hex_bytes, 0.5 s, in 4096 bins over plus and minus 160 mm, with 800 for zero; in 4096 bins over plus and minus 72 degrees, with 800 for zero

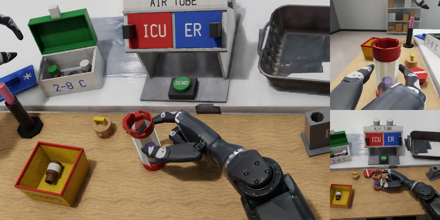R -178 640 473, -100 10 1, 1 2 100, 41, tips 8 88 167, 8 148 177, -5 102 119, -25 104 120, -43 106 119. L -404 544 652, 36 90 23, 24 -33 91, 27, tips -17 88 165, -18 140 176, -2 100 118, 18 103 120, 36 106 119. Camera 693, -17 76 63, 98 22 0

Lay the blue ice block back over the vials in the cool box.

800800800800800800FFF800800800800800800800800800800800800800800800D597A2ABF77D7AE4EEA97800800800800800800800800800800800800800800800
